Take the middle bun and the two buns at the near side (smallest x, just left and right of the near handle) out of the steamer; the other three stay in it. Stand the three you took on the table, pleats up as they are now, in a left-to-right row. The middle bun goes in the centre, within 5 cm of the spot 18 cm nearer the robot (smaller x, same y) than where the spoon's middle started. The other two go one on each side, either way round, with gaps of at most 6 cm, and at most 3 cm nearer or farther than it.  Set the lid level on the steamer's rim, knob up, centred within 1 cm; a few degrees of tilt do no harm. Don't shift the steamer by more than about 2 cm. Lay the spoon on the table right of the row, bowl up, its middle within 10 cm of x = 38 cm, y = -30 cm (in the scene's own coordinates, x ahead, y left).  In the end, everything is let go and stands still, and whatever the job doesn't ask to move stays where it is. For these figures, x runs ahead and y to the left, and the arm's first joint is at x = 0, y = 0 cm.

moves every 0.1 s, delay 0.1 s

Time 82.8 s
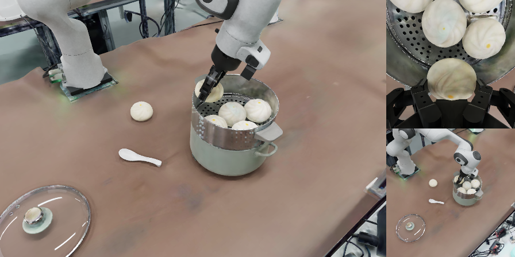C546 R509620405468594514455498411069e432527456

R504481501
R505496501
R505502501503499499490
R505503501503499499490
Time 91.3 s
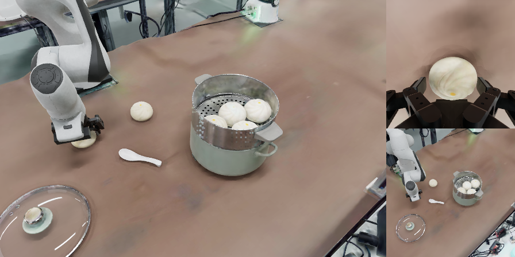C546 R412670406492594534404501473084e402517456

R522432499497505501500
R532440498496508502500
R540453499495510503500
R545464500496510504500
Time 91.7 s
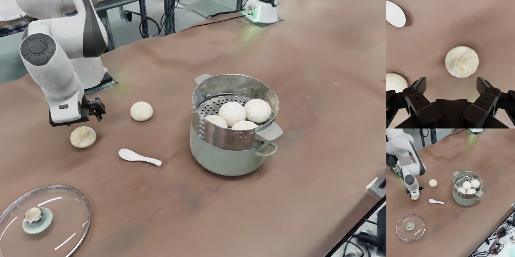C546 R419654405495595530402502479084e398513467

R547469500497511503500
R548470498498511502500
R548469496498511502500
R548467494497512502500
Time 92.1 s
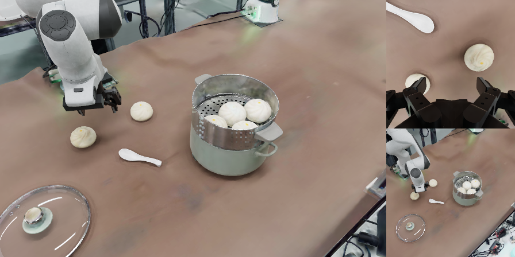C546 R433646406497596526401500489084e397511474

R549466494497512502500
R549466495497512502500
R549466496498512502500
R549466496498512502500
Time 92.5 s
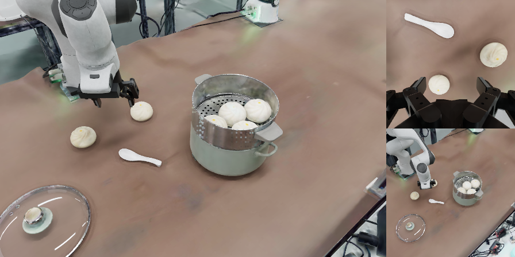C546 R448638404500598522400500499084e397511476

R549466496498512502500
R549466496497512502500
R549467496497512501500
R549467496498512501500
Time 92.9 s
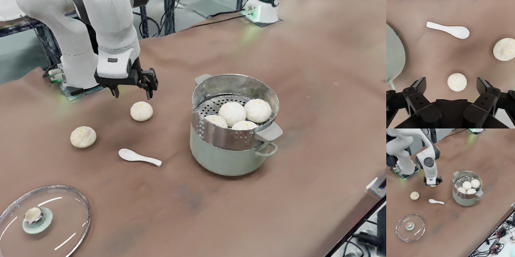C546 R462629403502598517400500510084e398511477

R547470497498512502500
R547472496498511502500
R535481497500509502500
R536486495500509502500
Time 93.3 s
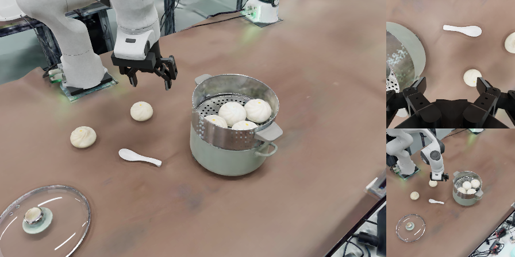C546 R475620404505599513402502519084e400511478

R540489494500509503500
R533494494500508503500
R539496493500508504500
R542497492500509505500
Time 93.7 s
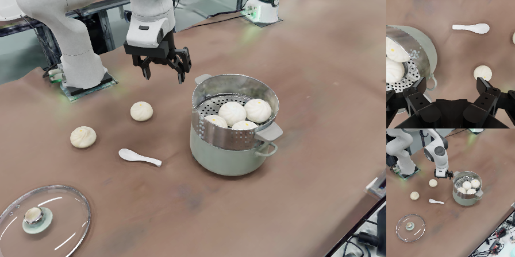C546 R483616404507599510403504526084e402511477

R548498490499510505500
R551499489499510506500
R552502488498510506500
R552504487498510506500
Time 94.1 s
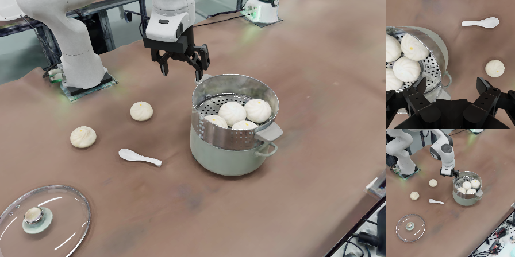C546 R497614404507599508406504535084e407513473

R552505487498510506500
R552506487498510506500
R552506487497510506500
R552506487497510506500
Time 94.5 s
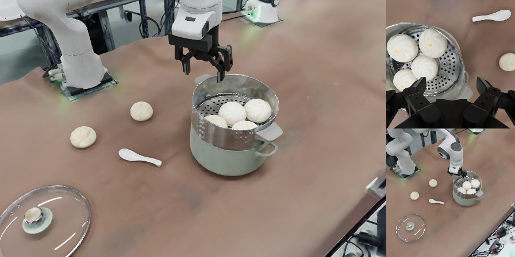C546 R511614403506600505410503543084e415516467

R552508487497510507500
R552511487497511507500
R545521487497509506500
R538532487498508505500
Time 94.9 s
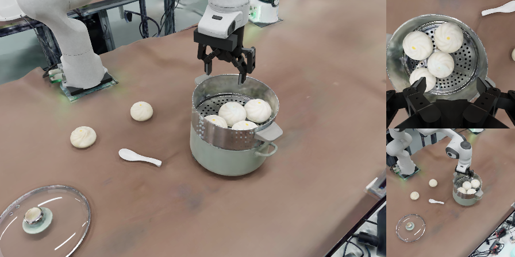C546 R526616402504600502414502551084e424521461

R524541489498505505500
R514546489498504504500
R508547489498503503500
R505544491498503503500
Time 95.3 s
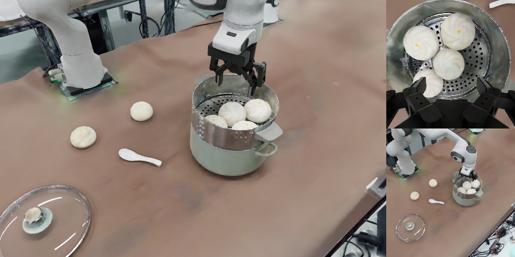C546 R529626402502600503415500552084e430525458

R502533492497502502500
R500530493497502502500
R499526493497502502500
R499525493497502503500
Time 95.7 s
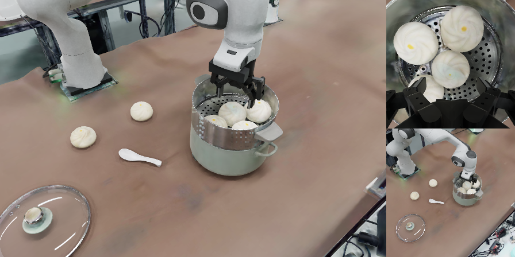C546 R530634402502600503415500552084e432527455

R499523493497502503500
R500522493497502502500
R501521493497502502500
R501520493497502502500
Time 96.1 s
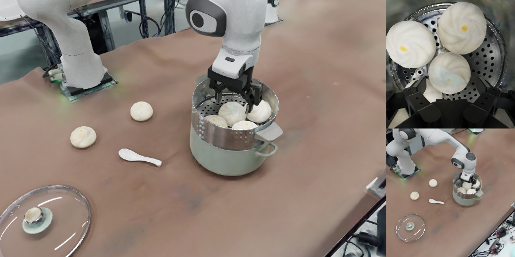C546 R529639401502600503415500552084e433528454

R501519493497502503500
R501518493497502503500
R501518493497502502500
R501515493497502502500
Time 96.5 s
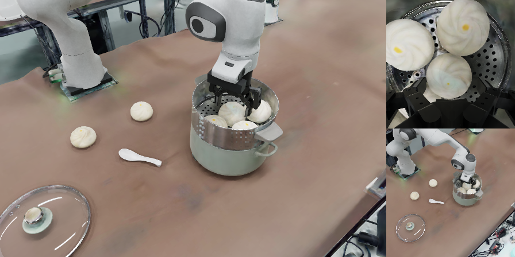C546 R529641401502600503415500552084e434529454

R501513493497502502500
R501511494497502502500
R501509494497502502500
R501509494497502503500
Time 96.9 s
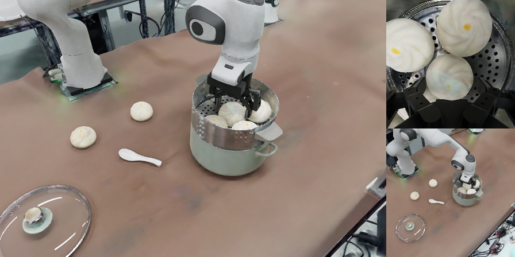C546 R529642401502600503415500553084e435530453

R500509494497502503500
R501509495497502502500
R503506496
R503503497
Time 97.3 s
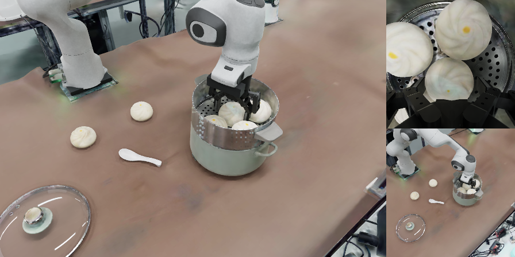C546 R529645400500600501416500554084e435530453

R503500498
R503498498
R502497498
R501498499
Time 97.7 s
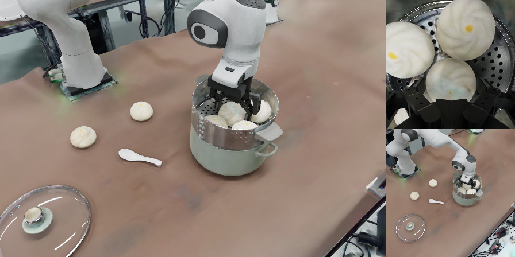C546 R529645400501600500416501554084e436531453

hold
hold
hold
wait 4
R499499501501500500460
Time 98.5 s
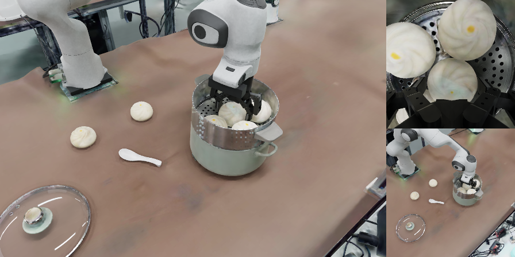C546 R530645400500600500416500554084e436531453

R499499500501500500460
R500499500500500500460
R500500501500500500461
R499493501500500500463
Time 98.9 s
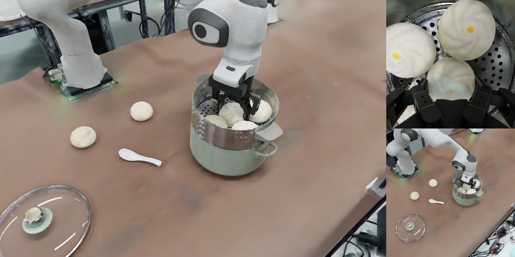C546 R530644400500600500416500554067e436531453

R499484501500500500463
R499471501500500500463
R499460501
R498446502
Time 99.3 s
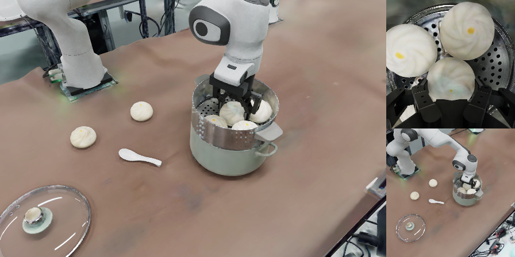C546 R530641399499600500416499554067e435530454

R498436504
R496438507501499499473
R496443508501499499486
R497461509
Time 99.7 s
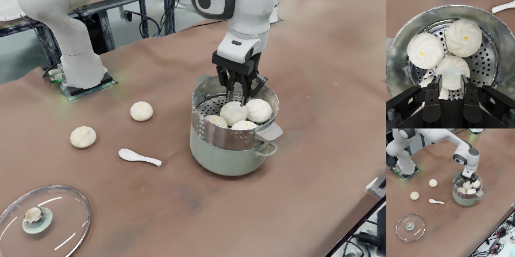C546 R530622397499600498416500555030e432527456

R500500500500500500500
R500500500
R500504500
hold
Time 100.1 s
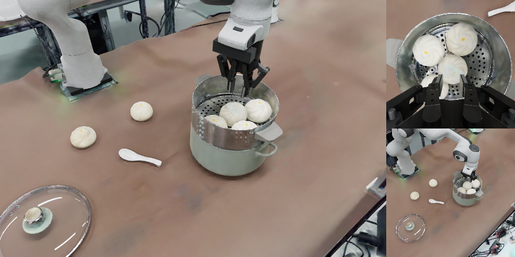C546 R530621398498600498416500555030e431526457

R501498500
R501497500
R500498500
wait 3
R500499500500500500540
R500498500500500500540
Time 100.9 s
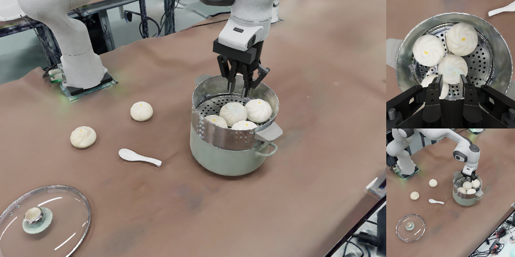C546 R530620397499600498416500555031e431526457

R500498500500500500540
R499499501500500500540
R499509503501497499529
R499519505502493498517
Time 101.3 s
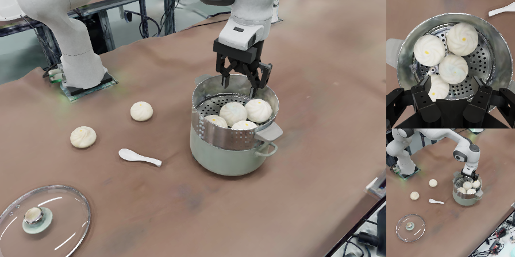C546 R530620397499600498416500555080e431526457

R499529506502493498505
R500538505502494498500
R500542504502496498500
R501542503501497498500
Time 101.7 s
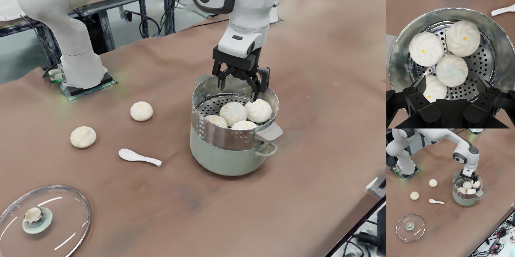C546 R530629398499600499414499551085e433527456

R501531502501497498500
R501527501501497498500
R501522500500498498500
R500521500500498498500
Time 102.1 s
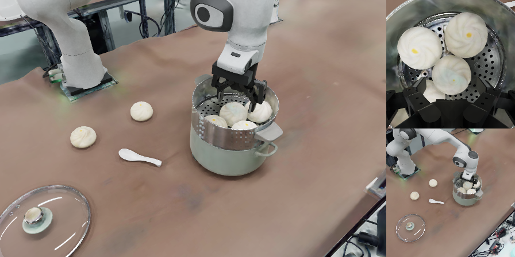C546 R530636399499600500414499550085e435529454

R500520500
R499519499
R499517499
R499516498
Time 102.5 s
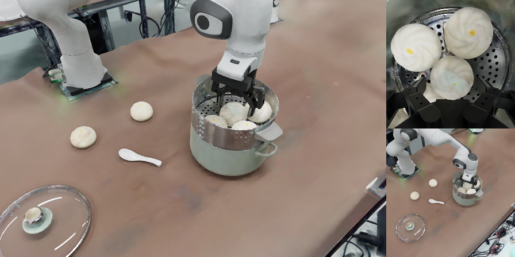C546 R530640399499600500414499550085e436530453

R499515498
R499515498
R499513498
R499510498
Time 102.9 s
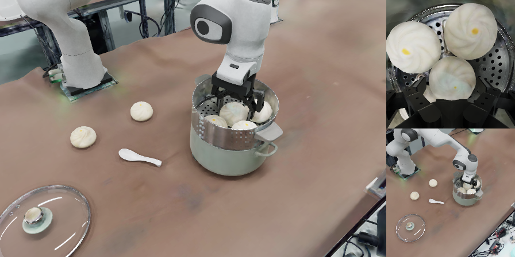C546 R530643399499600500414499550085e436531453

R499508498
R498506498
R498506498
R498506498
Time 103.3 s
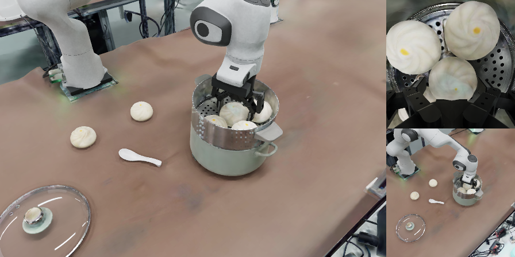C546 R531644399500600500413500550085e437531452

R498504499
R499502499
hold
hold
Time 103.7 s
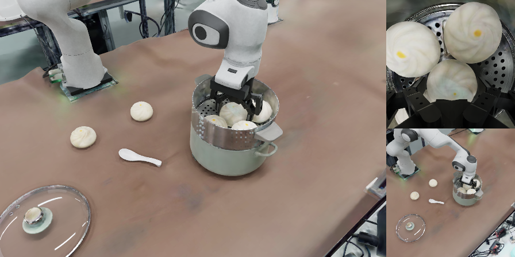C546 R530645399500600500413501549085e436531452

hold
R501499501500500500460
R501499501500500500460
R501499501500500500460
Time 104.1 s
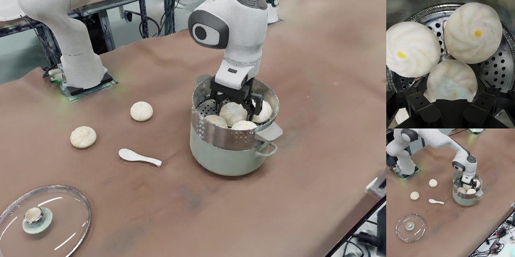C546 R530645398500600499413501549067e436531452

R501499501500500500461
R500491501500500500464
R500482501500500500464
R500469501500500500464
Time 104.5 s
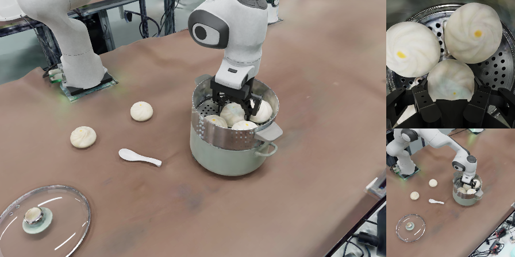C546 R530644398501600499413501549065e436531453

R500457501
R499442502
R498433503
R497433504
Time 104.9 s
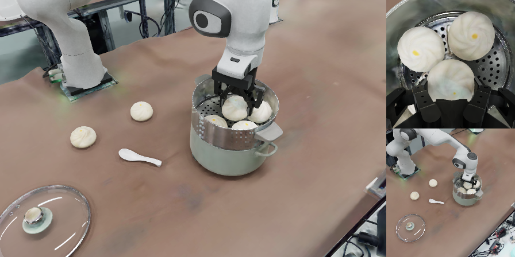C546 R531630397501600498413502549065e433528455

R496437505
R496457506
R497475506503500500490
R497490507504500500490
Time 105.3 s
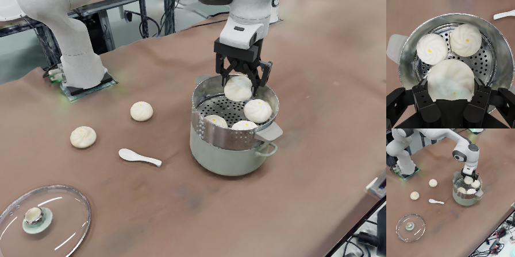C546 R531618397501600496413503548065e430525457

R497496507504500500490
R497497507504501500490
R498496507504501500490
R499496506503501500490
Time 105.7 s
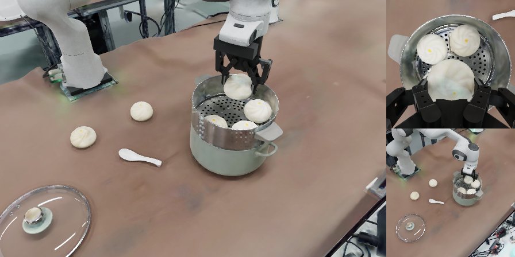C546 R530618398501600498413502549065e430525458

R499496504
R500495502
R500496501
R500496500
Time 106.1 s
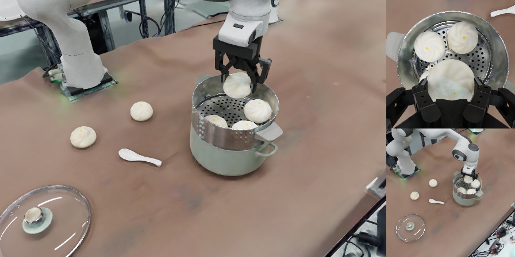C546 R530618399501600500413501549065e430525458

R499498500
hold
hold
hold
